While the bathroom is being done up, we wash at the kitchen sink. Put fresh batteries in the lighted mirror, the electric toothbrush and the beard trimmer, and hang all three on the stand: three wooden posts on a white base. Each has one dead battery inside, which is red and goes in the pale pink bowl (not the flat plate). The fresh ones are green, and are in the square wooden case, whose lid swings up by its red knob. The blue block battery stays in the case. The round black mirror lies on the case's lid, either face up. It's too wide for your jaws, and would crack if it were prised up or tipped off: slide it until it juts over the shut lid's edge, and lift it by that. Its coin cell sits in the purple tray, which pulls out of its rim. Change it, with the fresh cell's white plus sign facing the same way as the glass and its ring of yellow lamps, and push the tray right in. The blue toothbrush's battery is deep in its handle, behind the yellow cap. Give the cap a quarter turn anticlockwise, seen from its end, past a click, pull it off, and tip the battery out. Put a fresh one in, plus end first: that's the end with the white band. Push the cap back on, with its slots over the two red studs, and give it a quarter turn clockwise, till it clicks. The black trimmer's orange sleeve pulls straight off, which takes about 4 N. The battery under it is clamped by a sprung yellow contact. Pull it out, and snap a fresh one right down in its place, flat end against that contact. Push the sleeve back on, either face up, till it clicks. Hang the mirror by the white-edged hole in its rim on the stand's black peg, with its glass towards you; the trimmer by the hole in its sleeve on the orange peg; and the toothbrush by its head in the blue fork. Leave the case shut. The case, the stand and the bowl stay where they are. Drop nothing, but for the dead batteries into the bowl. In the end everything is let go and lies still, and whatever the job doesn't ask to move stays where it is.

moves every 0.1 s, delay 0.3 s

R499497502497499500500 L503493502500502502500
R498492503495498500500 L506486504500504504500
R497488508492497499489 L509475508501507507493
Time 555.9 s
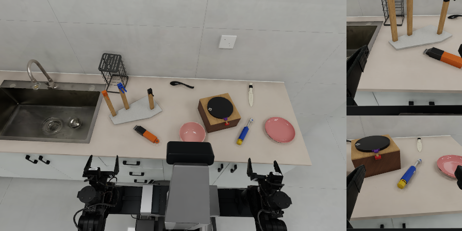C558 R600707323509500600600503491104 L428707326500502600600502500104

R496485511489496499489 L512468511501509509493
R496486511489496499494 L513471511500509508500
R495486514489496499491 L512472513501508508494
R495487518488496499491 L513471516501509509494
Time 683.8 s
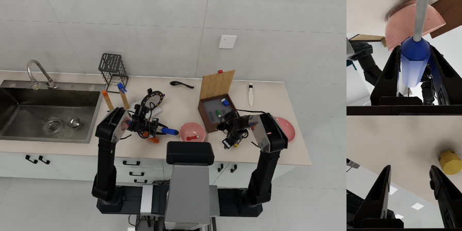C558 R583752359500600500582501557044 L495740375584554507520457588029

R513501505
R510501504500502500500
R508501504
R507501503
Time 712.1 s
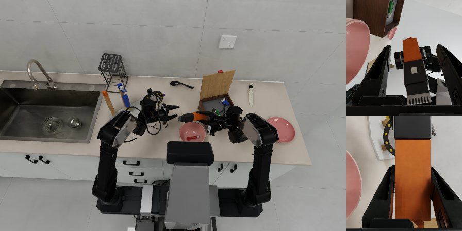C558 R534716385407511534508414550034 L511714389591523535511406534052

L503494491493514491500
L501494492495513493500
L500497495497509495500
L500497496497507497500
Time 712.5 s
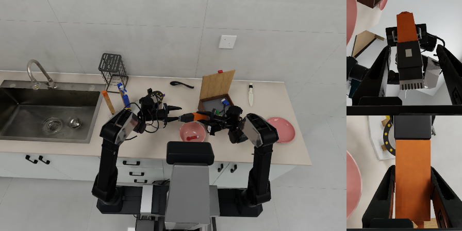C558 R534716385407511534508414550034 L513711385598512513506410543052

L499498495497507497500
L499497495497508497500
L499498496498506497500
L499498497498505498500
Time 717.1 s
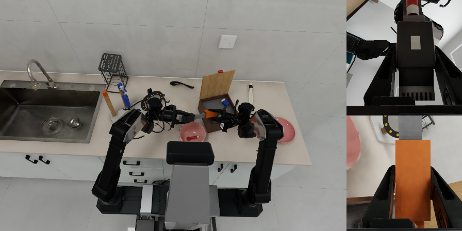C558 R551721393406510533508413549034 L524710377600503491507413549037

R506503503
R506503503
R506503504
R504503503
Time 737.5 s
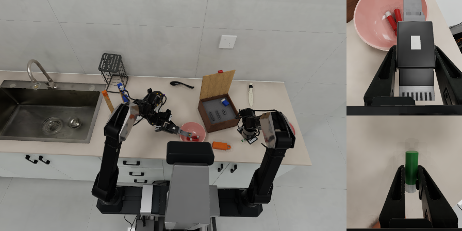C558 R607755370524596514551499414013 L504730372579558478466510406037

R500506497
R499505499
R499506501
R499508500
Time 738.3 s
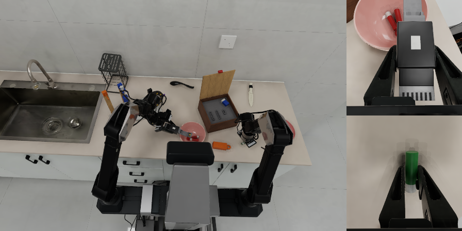C558 R608761368525596513547500412013 L504730372579558478466510406037

R498501500
R498501500
R498501500
R498501500
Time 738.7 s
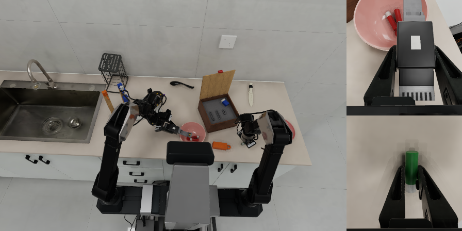C558 R608762368525596513547499412013 L504730372579558478466510406037

R498501500
hold
hold
R500501500500501500514
R500501500500500500510
R500501499500500500507
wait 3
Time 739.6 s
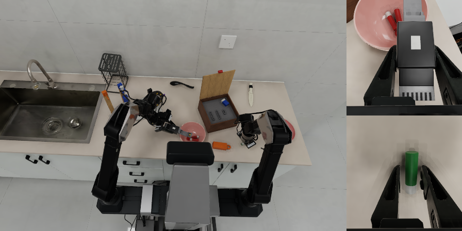C558 R608763368525596513546499411023 L504730372579558478466510406037

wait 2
R498496501
R497493501
R496489501500496499500
R495485501500493499500
R496484501498488498500
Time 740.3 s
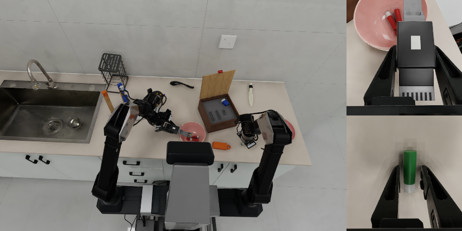C558 R608762367525596511546499411023 L504730372579558478466510406037

R496485501497484498500
R497491502494475496500
R499496502492468495500
R499499502490461494500
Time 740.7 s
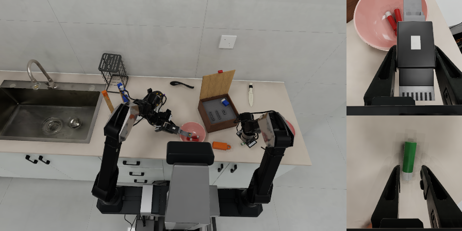C558 R606757366525596512560494420023 L504730372579558478466510406037

R500499501488456494500
R500500501488453493500
R500500501487452493500
R499500501487452493500
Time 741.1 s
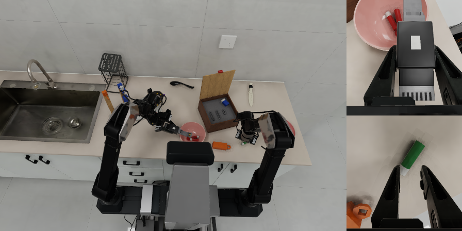C558 R606756366526596513592480467023 L504730372579558478466510406037

R499501500487452493500
R499501501487452493500
R499501501487452493500
R499501500487453493500
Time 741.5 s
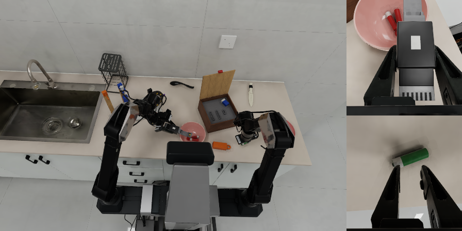C558 R606755366526596513586471541023 L504730372579558478466510406037

R499500501488454493500
R500500500489460493500
R500500500491465494500
R501501501494478501500
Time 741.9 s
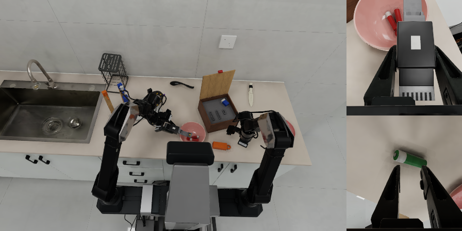C558 R606756367525596513534478592023 L504730372579558478466510406037

R502502501495491507500
R504501501495493511500
R505500503494491513500
R505500503494491514500
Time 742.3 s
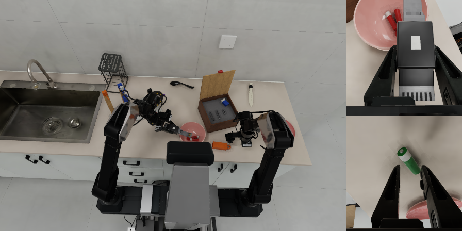C558 R606756366520597512499488599023 L504730372579558478466510406037

R506500504494492514500
R506501503494492513500
R506501504494492513500
R505501503493491514504
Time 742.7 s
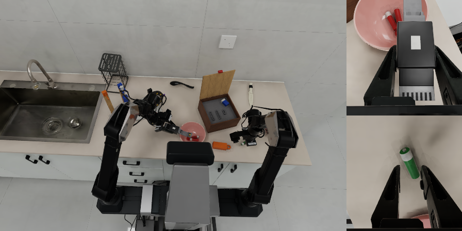C558 R606756367499600505486495599023 L504730372579558478466510406037

R505501503493491514500
R505502503493491514500
R505502503493491514500
R505502503493491513500
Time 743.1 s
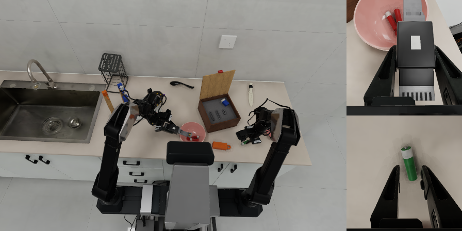C558 R608755367479598495473499596026 L504730372579558478466510406037

R505502503493491513500
R504502503494492512500
R504503503495494511500
R503503502497497506500
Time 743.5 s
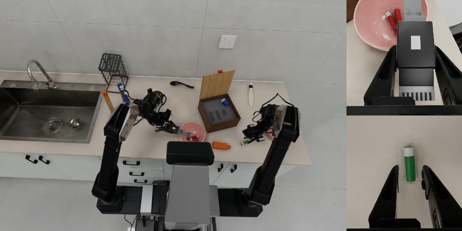C558 R609754368463591482459501591026 L504730372579558478466510406037

R502503502
hold
hold
hold
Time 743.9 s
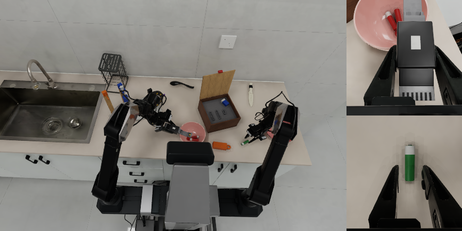C558 R610755368455586476454501589026 L504730372579558478466510406037

hold
R499503500
R498507499
R497512499501499500500
R495515497
R494515496
R494513496
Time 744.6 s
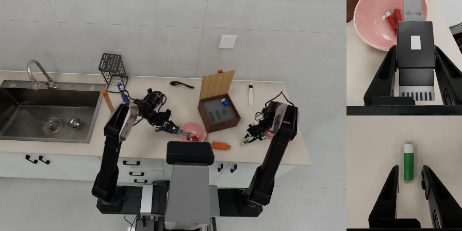C558 R610757369456587477454499589026 L504730372579558478466510406037

R495510497
R496507498
R497504499
R498502500
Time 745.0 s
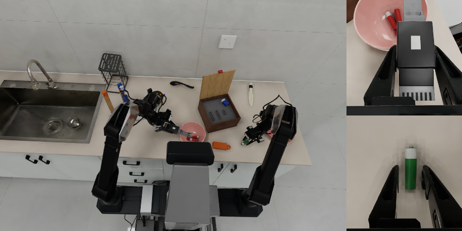C558 R608762368456587477453499588026 L504730372579558478466510406037

R499501500500500500473
R499501500500500500473
R499501500500500500487
R499501500500500500487
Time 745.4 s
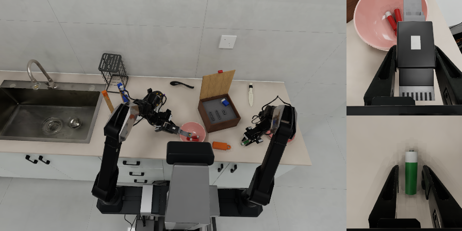C558 R608762368456587477453499588013 L504730372579558478466510406037

R499501500500500500487
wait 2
R500496501
R501492501
R500482501
R500473501
R490465500503503497490
R481463499504506494490
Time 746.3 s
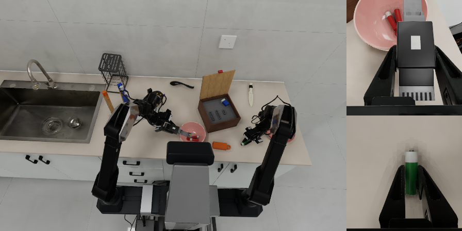C558 R607761367455586476453500588013 L504730372579558478466510406037

R471468500505507493490
R467476504507508493490
R471482504506507495490
R471485506506507497490
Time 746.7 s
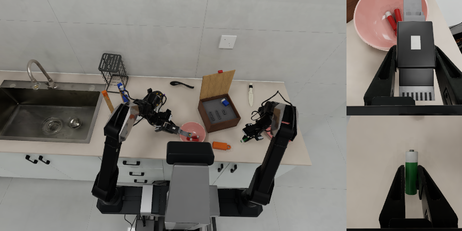C558 R601749368460590482461501592013 L504730372579558478466510406037

R468486510507509498490
R469487510507509498490
R467486508507508499490
R467485507508509501490
